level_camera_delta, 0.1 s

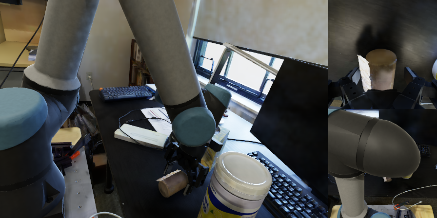R 99 417 410, -24 95 -19, 63 0 -78, 79. Camera 448, 6 41 91, 99 -14 0

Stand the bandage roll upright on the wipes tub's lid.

R498504499500500500500
